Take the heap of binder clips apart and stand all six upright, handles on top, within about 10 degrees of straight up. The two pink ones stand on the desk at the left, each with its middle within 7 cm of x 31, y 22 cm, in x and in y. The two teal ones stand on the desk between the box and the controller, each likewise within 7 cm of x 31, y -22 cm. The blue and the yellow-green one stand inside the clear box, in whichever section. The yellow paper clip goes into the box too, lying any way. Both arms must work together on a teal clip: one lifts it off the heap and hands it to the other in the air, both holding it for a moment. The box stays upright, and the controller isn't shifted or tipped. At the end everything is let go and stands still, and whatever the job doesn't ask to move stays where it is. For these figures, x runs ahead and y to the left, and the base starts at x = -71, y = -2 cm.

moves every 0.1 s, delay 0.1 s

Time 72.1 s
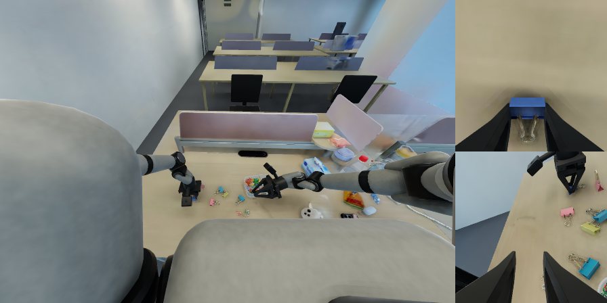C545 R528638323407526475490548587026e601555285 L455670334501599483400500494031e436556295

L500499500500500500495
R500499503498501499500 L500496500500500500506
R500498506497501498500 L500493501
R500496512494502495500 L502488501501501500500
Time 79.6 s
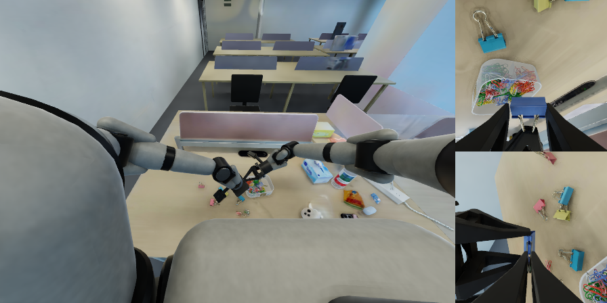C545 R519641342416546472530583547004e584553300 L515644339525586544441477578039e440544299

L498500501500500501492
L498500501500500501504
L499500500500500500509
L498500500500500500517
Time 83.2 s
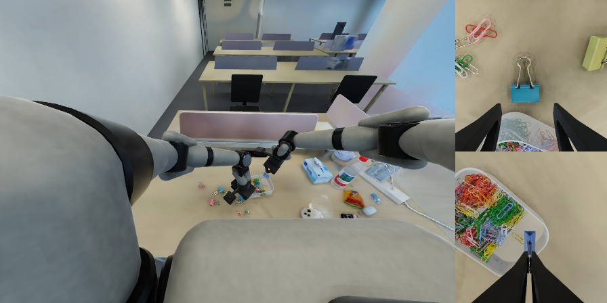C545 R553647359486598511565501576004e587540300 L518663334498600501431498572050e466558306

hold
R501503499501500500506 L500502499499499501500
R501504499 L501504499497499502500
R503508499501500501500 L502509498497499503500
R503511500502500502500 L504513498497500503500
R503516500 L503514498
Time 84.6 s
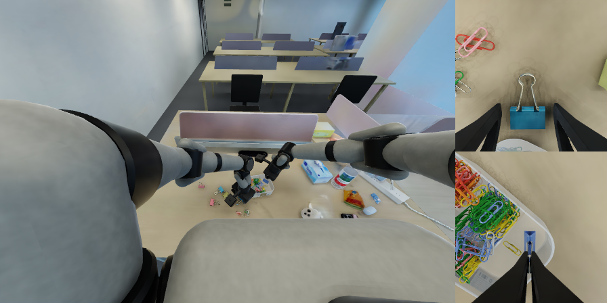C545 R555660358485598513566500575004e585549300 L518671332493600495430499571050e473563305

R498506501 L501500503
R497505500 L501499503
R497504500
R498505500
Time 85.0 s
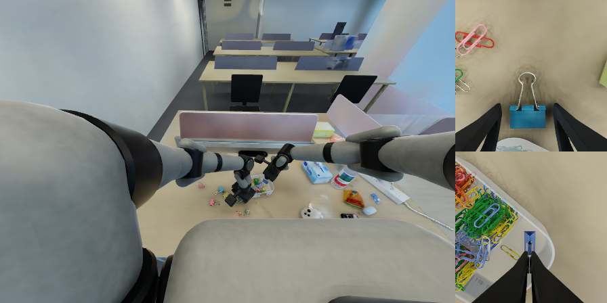C545 R555662359485598513566500575004e584550300 L518671333494600495430499571050e474563305

R498504498 L500499501500500500495
R498503497499499501506 L500499501500500500495
R498501498 L500499500500500500492
R498501499499500501506 L500499500500500500492
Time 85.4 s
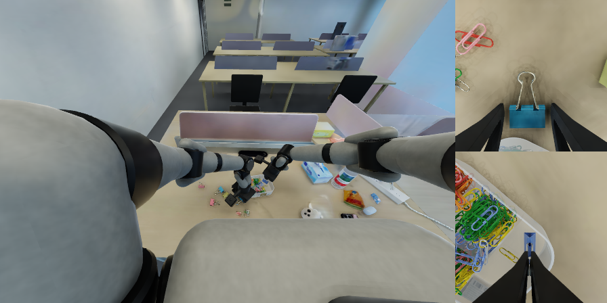C545 R554663359485598513565500576003e584551300 L518671333494600495430499571043e474563305

R498500499 L500499500500500500492
R498501498 L500499500500500500492
R498501498 L500499500500500500492
R498501498 L500500500500500500492
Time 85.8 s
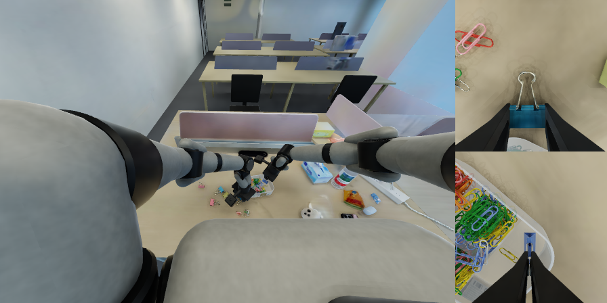C545 R554663359485598513565500576004e584551300 L518671333494600495430499571032e474563305

R498501498 L500500500500500500492
L500499500500500500495
L500499500500500500506
hold
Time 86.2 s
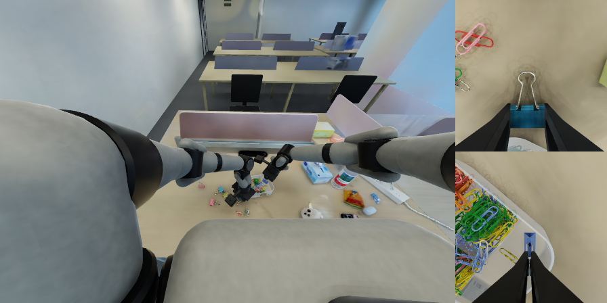C545 R554663359485598513565500576004e584551300 L518671333494600495430499571031e474563305

hold
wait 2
R499500499500500500514
R499500499500500500513
R500499500500500499508
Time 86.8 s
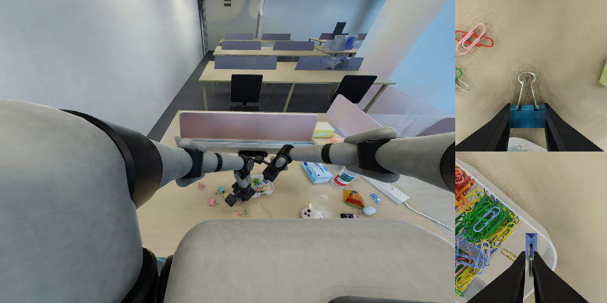C545 R554664358484598512565501576011e584552300 L518671333494600495430499571031e474563305

R503496504
R502496504
R503496504
R503497502
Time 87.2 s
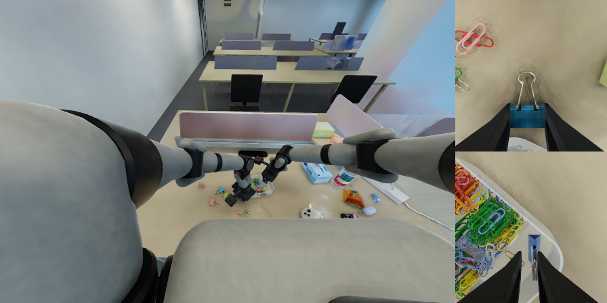C545 R553664358484598512565501576015e584552300 L518671333494600495430499571031e474563305

R502498501
R502495500
R502492500
R502484500501501501500 L500497500
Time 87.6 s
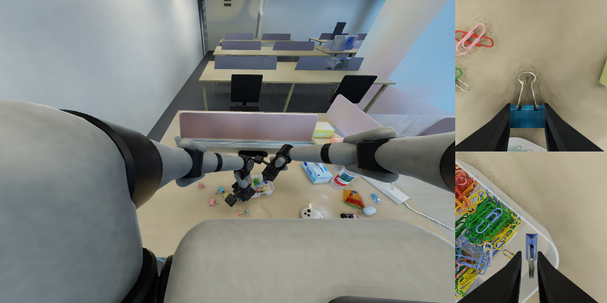C545 R553663359484598513565500576015e584551300 L518671333494600495430499571031e473563305

R502478496 L500494500
R506473490499506503500 L501488500499498500500
R508470486499510505500 L500484501499497500500
R511472480498513506500 L500484500497494499500
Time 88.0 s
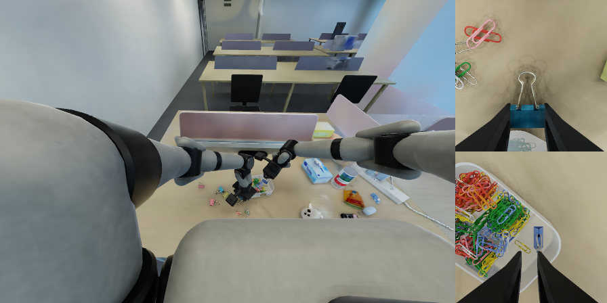C545 R552655357482597513567503574015e588546299 L519669332495600495429500570031e473562306

R512473477498515507500 L500487499495491498500
R510482485499510505500 L499492499496494499500
R510482485499510505500 L500495498495492499500
R507476480499514508500 L503495497492488497500
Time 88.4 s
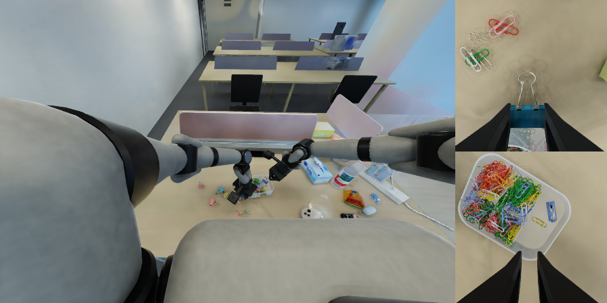C545 R555645347475596513579512561015e600539290 L521664332499599489422507562031e470560306

R506481485500510506500 L500497498494491498500
R511482486500511505506 L500499494493491498500
R508478479498514507506 L503497493491487497500
R506482482498510505500 L500498497494490498500
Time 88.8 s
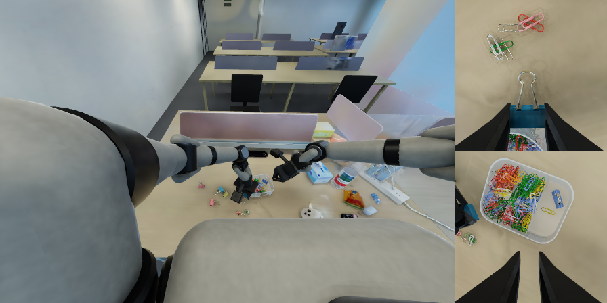C545 R556637340467593517586522547019e606534283 L524662331507598480414516548031e470561306

R509483484499510505500 L499499496494491498500
R506477479499513508500 L503497495491487497500
R507482482499510506500 L501498497493490498500
R511482485499511505500 L500499496494491498500
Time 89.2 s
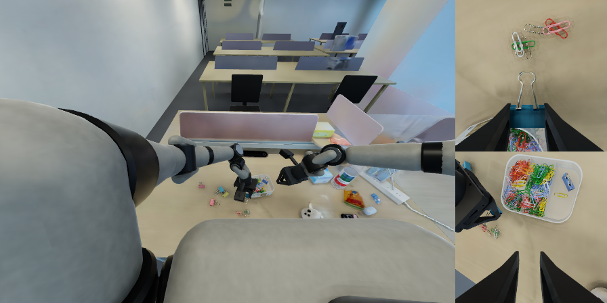C545 R557629332461590520589531534020e611527273 L525661331515595472409524532031e469562306

R506477480499514507500 L504497494491488496500
R506482483499511505500 L500499497493490498500
R508483483499511505505 L499499497494489498500
R506478480499514508505e502477470 L504496495491486496500
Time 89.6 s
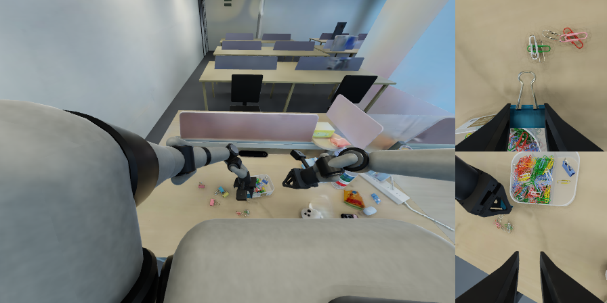C545 R559622325457587524590539519021e614521264 L527659329524591466406531516031e468562306

R502486479498513508500e501482476 L502497496490484496500
R498496489499510506500 L505496496490484496500
R487511498500506504500 L503497496491485496500
R480526498499503503500 L503498495491486496500
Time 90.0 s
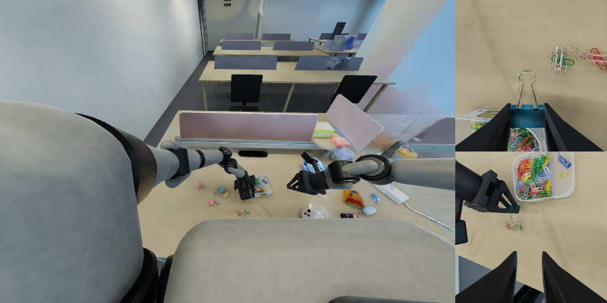C545 R560619320454584531588546505024e615517257 L530657328539584461408538490031e464564305

R483524497 L502499496494491498500
R486523500 L503498495493490498500
R486527504 L505496495491486496500
R487524502 L504497494490485496500
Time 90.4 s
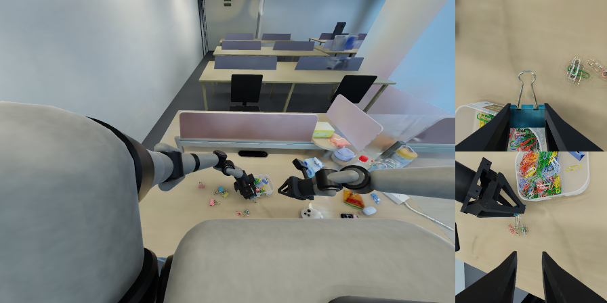C545 R553628319453583530587549502024e615524263 L532655328551577461414542470031e460565303

R488515501 L503498493489485496500
R496506504 L504497493489485496500
R500502504e496497506 L505497493490485496500
Re496494505 L505497493490485495500
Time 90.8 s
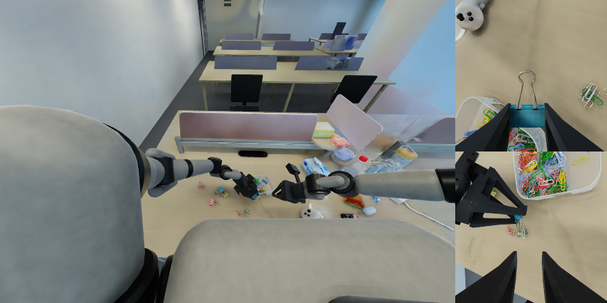C545 R550634320453583529587549502024e614529268 L535653326564568464426541446031e455567300

R499498503 L506496495490484494500
R497496505 L506496495490484495500
R498498502 L506495495490484495500
L506495495490484495500
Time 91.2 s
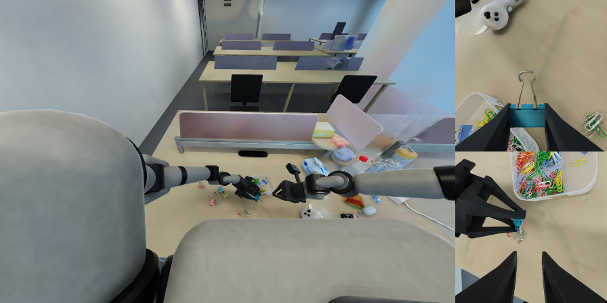C545 R550634320453583530588548503024e613528269 L538652325576558471443536426031e449569297

L505496495490484495500
Re496494504 L505496495490484494500
Re495493505 L505496495490483494500
R501498503 L505496495490485495500
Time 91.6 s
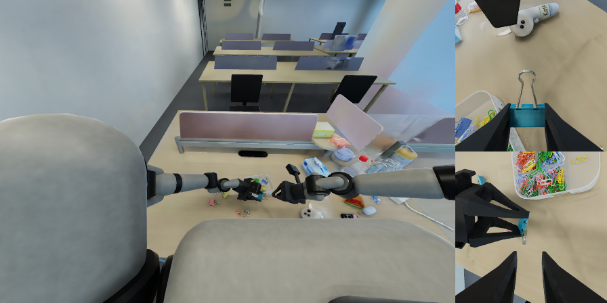C545 R550635319453583529587549502024e612528270 L540649324586549482465529411031e445571293

R500497504 L505497495490486496500
L504497498493490497500
L504497496494490497500e493507490
L504497497493488496500e492508488
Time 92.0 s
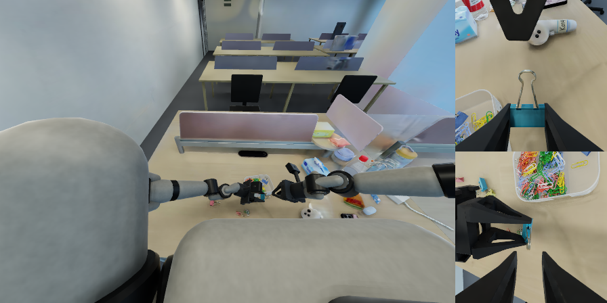C545 R550634320453583530587549503024e612527270 L543648323590543492482520404031e442573290

L503498496494490496500
Re496494505 L500499499496493498500
Re496494504 L500498500498496499500
R500498502
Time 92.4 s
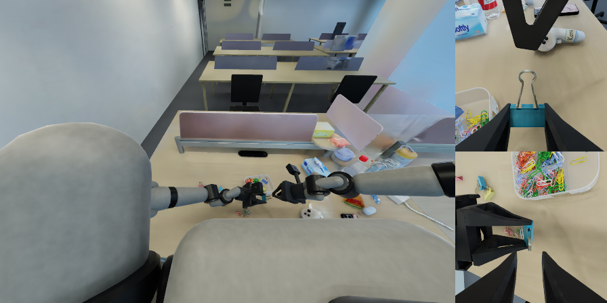C545 R550634319453583530587549502024e611526271 L544647322592539499493514401031e440575287

R499498503
R501501498
R501501498
hold
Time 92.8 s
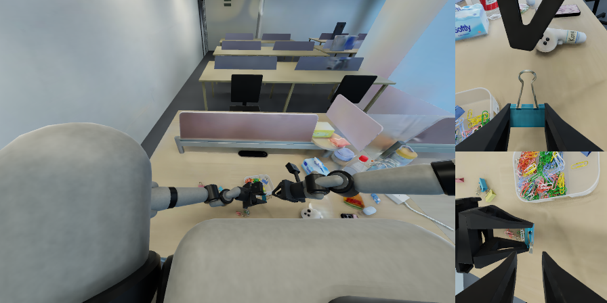C545 R550634321453583530587549503024e611526271 L544647322592539500494514401031e440575287

hold
hold
hold
hold
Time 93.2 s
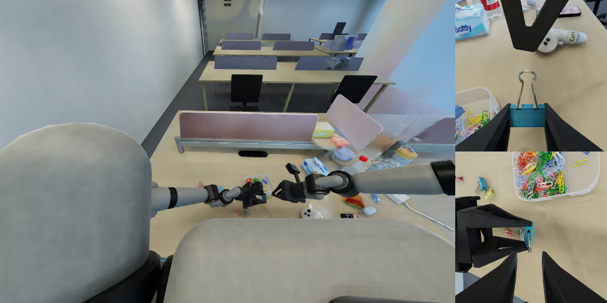C545 R550634320453583530587549503024e611526272 L544647322592539500495513401031e440575287

R498502501
R497504502499501501500
R495508502498502502500
R494511502498502502500
R494508502
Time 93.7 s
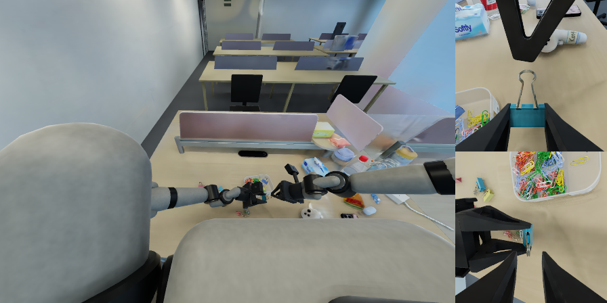C545 R549636321453583530587549501024e610527273 L544647322592538500495513401031e440575287

R494506501500500501495
R495506502500501501495
R495506502
R495506501e495501508
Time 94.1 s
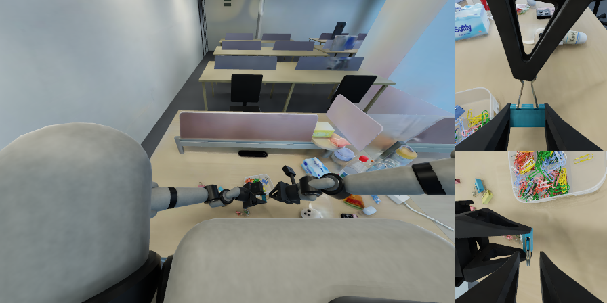C545 R547639321452582530586551500019e609530275 L544647322592538500495513401031e440575287

R496505501e494500508
R496504501
R497501503501500500495
R499500501500500500495
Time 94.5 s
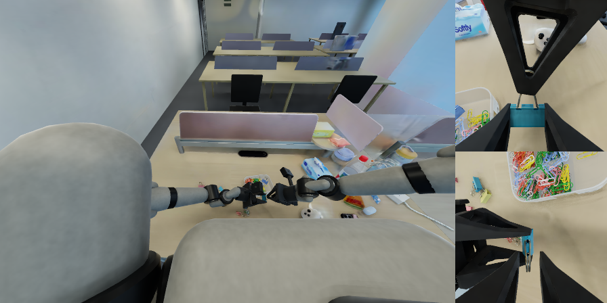C545 R546642321452582529586551499018e608531278 L544647322592538500495513401031e440575287

hold
hold
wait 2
R500499501500500500495
R500499501500500500495
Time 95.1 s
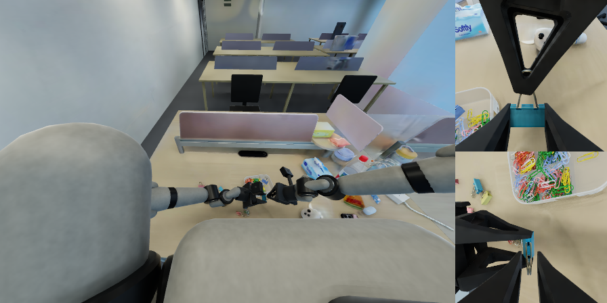C545 R546642322452582530586551499015e608531278 L544647322592538500495513401031e440575287

R500499500500500500495
R500499500500500500495
R500499499500500500495
hold
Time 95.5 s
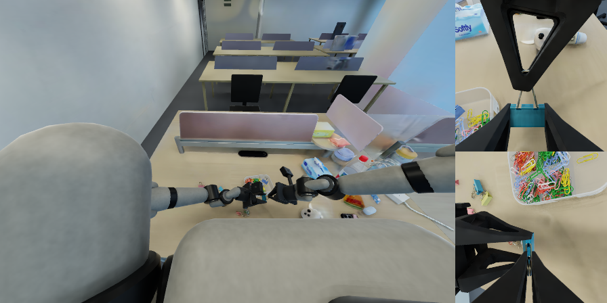C545 R546642322452582530586551499004e608531278 L544647322592538500495513401031e440575287

hold
hold
R501500500500500500509
hold
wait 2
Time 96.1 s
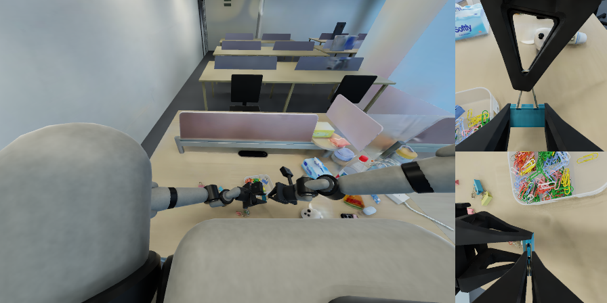C545 R546642322452582530586551499004e608531278 L544647322592538500495513401031e440575287

L500499500500501500514
hold
L500499500500501500496
L500499501500500500492
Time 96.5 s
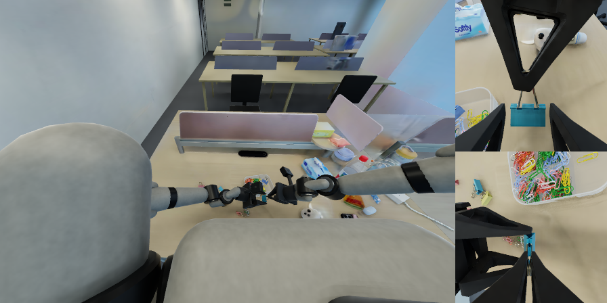C545 R546642322452582530586551499004e608531278 L544647322592538500495513401040e440575287

L500499500500500500504
L500499500500500500509
L499500500500500500517
L499500500500500500514
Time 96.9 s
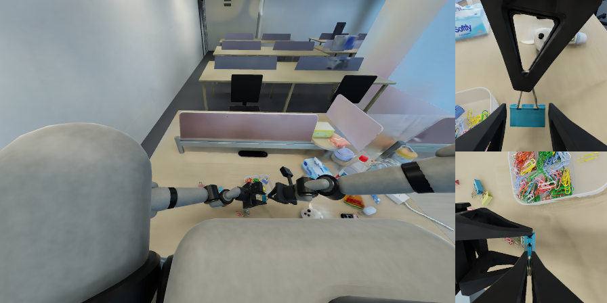C545 R546642322451582530586551499004e608531278 L544647322592538500495513401040e440575287

R501497499 L496499500500500500508
R502496499 L493498500
R504491499 L485498501
R508487500 L480495502500500501500
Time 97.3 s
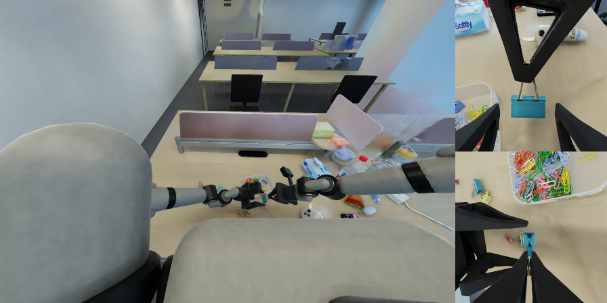C545 R546641322452582530586551499004e608531278 L542648322592539501496513401053e438574286

R511489502501497497500 L474497504498498504500
R514493504500495495500 L471498507497496506500
R517500509501492491500 L470503509496494510500
R522506515502489488500 L470506513495491513500
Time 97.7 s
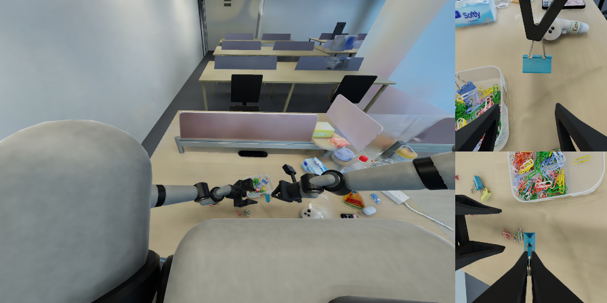C545 R549638322452583527587549502004e608528276 L533646324591542503499511401053e434570285

R521509517501487486500e486495518 L470505516494490514500
R518510517501486486500e484497520 L470504517494489514500
R517510519502485486500 L470504517495489514500
R518511517502486486500 L471505516495489514500
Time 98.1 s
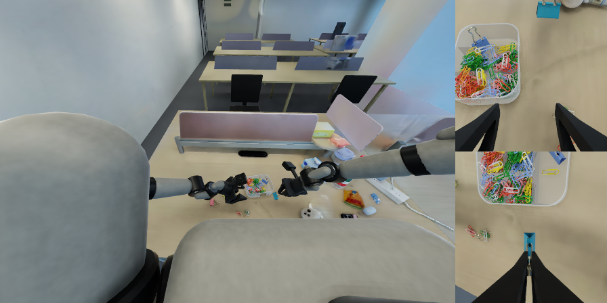C545 R560643328466592520593531519004e604527282 L520650330578562511513501401053e430561286

R519511517502486486500 L470505516494489515495
R520511517501486486500 L470505516494490515495
R519513516501487486500 L471504517495490514500e499493502
R516513515501487488500 L472504517495489514500e500496503
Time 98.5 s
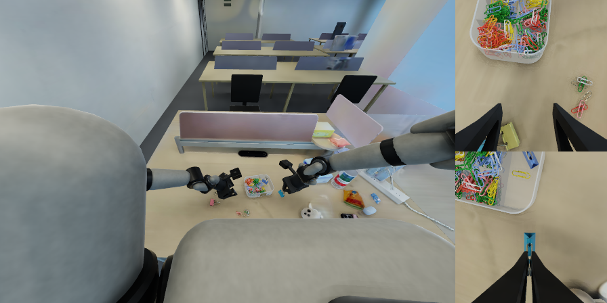C545 R569649334481597517592512537004e599529288 L508653336561578514528496404049e429556287

R510516510501490491500 L473504517494489514500
R506517506500494494500 L474504515494490513500
R502512501499496496500 L486501513498494508500
R500507500500498498500 L487502512499495507500
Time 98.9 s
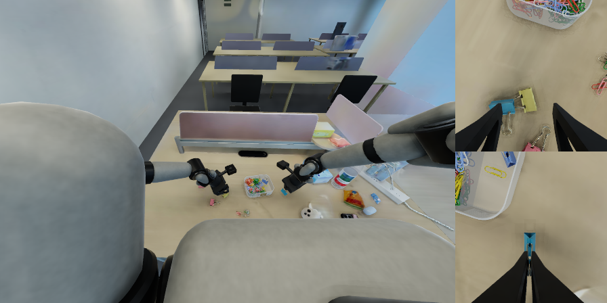C545 R573655338490598516588502547004e594533293 L497655341544589514542494409049e430555289

R499506500 L487506509497494507500
R501506501 L487506511498494507500
R499503502 L494502508500497504500
R499500503 L498504505500499502500
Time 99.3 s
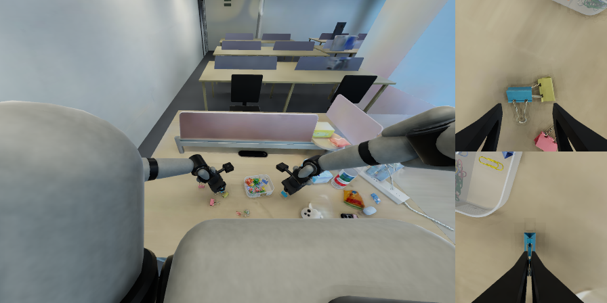C545 R574657337491599514588501548004e594535293 L493658344535593514549495413049e432555291

R499499503 L497506505500499502500
R499499502 L496507505499498503500
R499499502 L498507502
R499499502e495497503 L500505501
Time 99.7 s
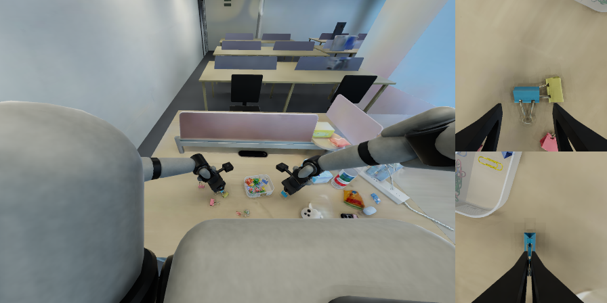C545 R574658338491599515588501548004e593535294 L491660346532594514551495414049e433556292

R499499502e495497503 L500506501
R498498502 L501507502
R498497503 L501505502
L502502501
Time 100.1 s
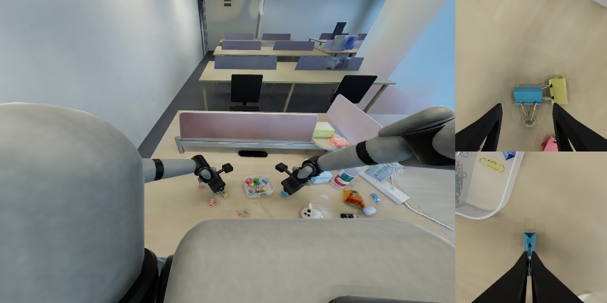C545 R574658338491598515587500549004e592535294 L491662346531594514551495414049e434558292

L501500502
L500500502
L500500502
hold
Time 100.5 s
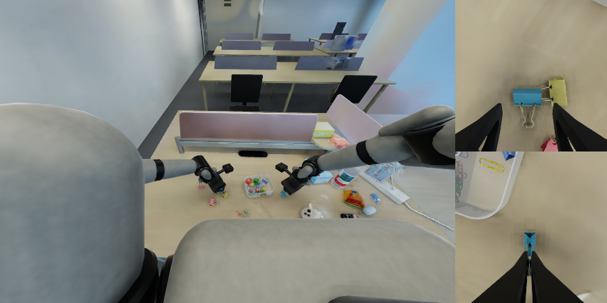C545 R574658338491598515587500549004e592535294 L491662346531594514551496414049e435558293

hold
hold
R500503501500499500506 L500502501
R500506501 L501504501
R500510500 L502508500500500500495
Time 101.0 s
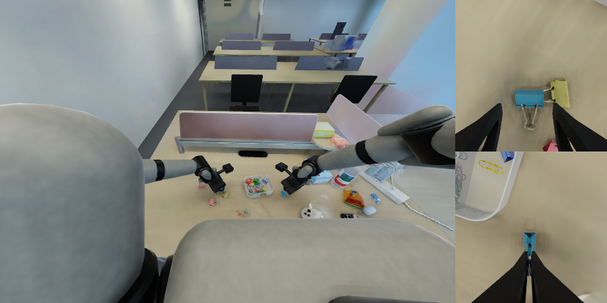C545 R574658339491598516587500549004e592535294 L491663346531594514551496414049e435559293

R498513497 L504509500500500500495
R498511498 L503509500
R498506499 L503507500
R498503500 L502506501
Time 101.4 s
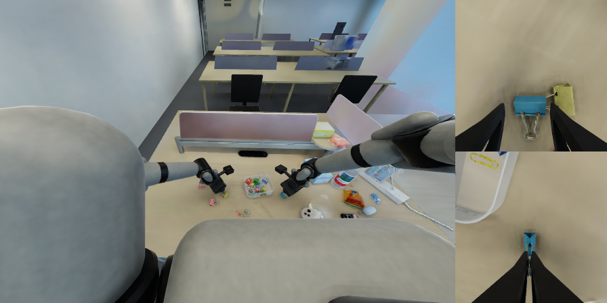C545 R574662338492599515587500548004e591538295 L492667347530594515551497414043e437562293

R499503501 L502506500
R499503500 L503504499
R499502499 L503503498
R499502498 L502503499
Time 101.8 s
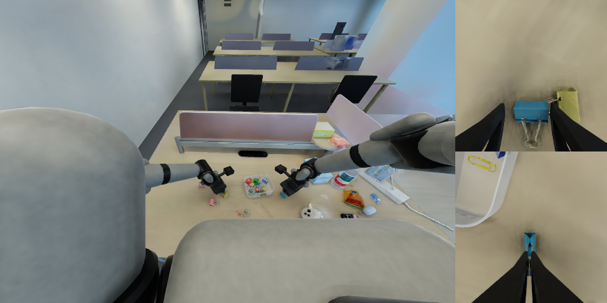C545 R574663339491598515588500548004e591539295 L492669347530594515552497414043e438563293

R499502498 L501502500
R499502498
R499502498 L502499499499501500495
R499501498 L501499499499501500495
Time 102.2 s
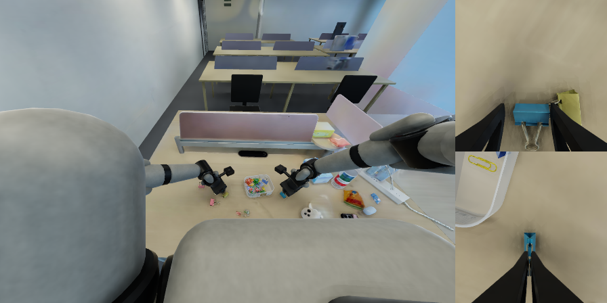C545 R574663339491598515587500549004e591539295 L493670347530594515552497414043e439564293

R499501498 L500500499499501500492
R499501498 L499500499500500500492
R499501498 L499500499500500500492
R499501498 L499499500500500500492
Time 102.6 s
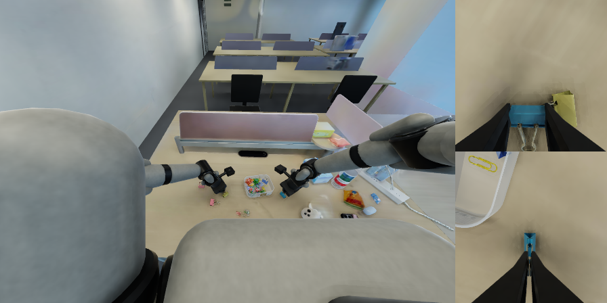C545 R574663339491598515587500549004e591539295 L493670347531594514551496414032e439564293

R499501498 L500499500500500500495
R499501498 L500499500500500500495
R499501498 L500499500500500500506
R499501498
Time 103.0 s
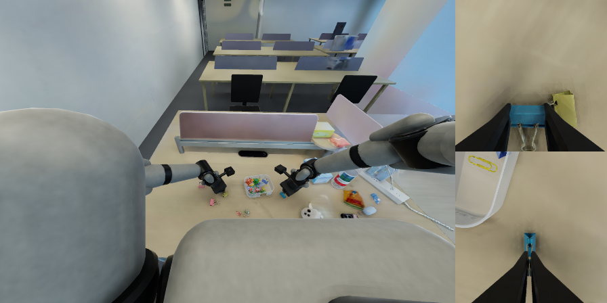C545 R574663339491598515587500549004e591539295 L493670347531594514551496414032e439564293

R499501498
R499501498
R499501498
R499501498
R499501498
R499501498
R499501498
R499501498
R499501498
R499501498
R499501498
R499501498499500500514 L500496500
R499501498499500500512 L500493500
R500500499500500500507 L500488502500499499500
R501497502 L501484501499497498500
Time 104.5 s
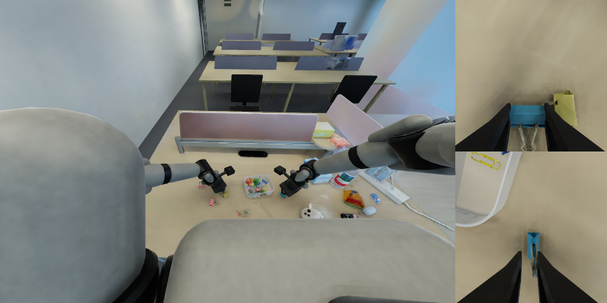C545 R573664338491599515587501549015e591540295 L493669347531594514551496414032e438563293

R502494501 L503485500498493495500
R502491501 L503487500497490493500
R500483502501500501500 L505491501496487491500
R500478500 L508496497495486490500
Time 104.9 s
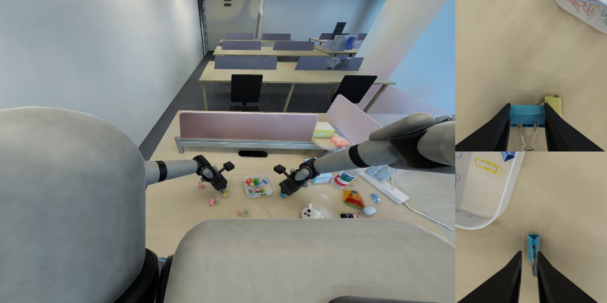C545 R572662339490598516587501550015e591538295 L495662348538591514559488420032e435562292

R499476500503499504500 L510498496494485489500
R495476500505498507500 L510497497495485488500
R490479498508497511500 L509495499495485488500
R486482499510496513500 L509496498495485488500
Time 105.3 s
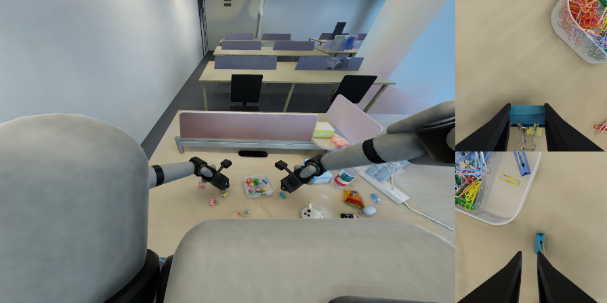C545 R569653339482596521585505552015e594531292 L500660347549586516571472435032e433565289

R485484497509496514505 L510496499495485488500
R485484497509495514505 L510496497495485488500
R485483498510495514505e517499483 L509496498495485488500
R485484497510495514500e517502483 L508497498494485489500
